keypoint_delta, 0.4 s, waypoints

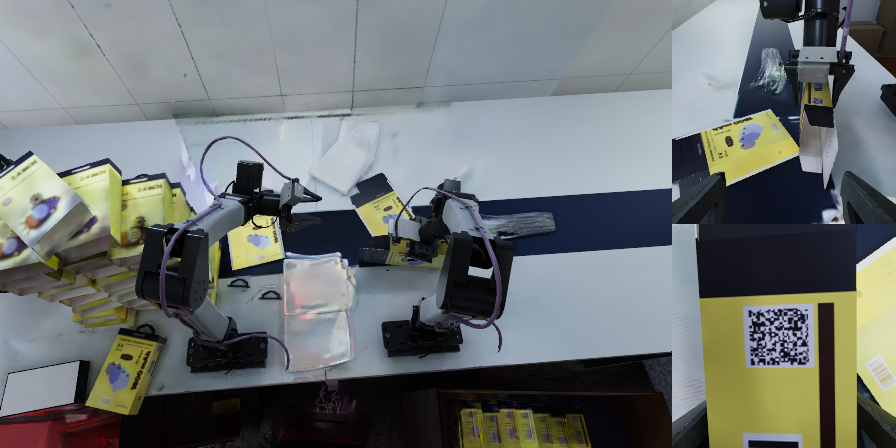R 192 884 381, -37 93 1, 12 3 99, 62. L -55 768 438, 97 23 0, 0 -1 -100, 59. Camera 968, -1 89 46, 100 1 0

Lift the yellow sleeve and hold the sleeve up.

R500489500501502499502499508 L500499500500501495500501504
